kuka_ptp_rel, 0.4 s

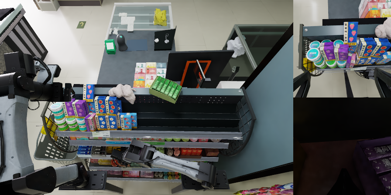R joints 71 191 117 -2 54 70, 276 92 -324, 80 -14 -58, -14 -99 5, 0. L joints 13 76 98 -82 7 12, 277 323 312, 51 -1 -86, -2 -100 0, 98. Camera -80 -27 825, 54 1 -84, -1 -100 -2

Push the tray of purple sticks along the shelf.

R: PTP_REL {A1 -1.26, A2 -0.52, A3 -2.78, A4 -1.16, A5 1.62, A6 4.07}
L: GRIP(98.1)
